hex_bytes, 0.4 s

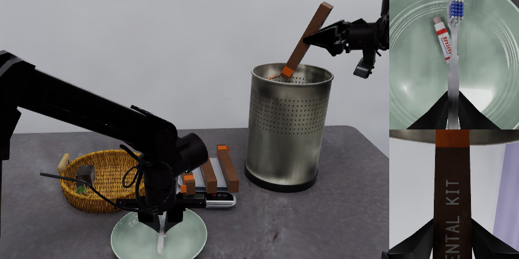R 269 154 835, -85 13 51, -50 5 -86, 35. L -66 488 567, -3 97 23, 100 2 3, 9. Camera 545, 0 42 91, 100 0 0

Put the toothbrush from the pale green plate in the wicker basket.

9CF7938937BA9479B8AA1800800800800800800FFF
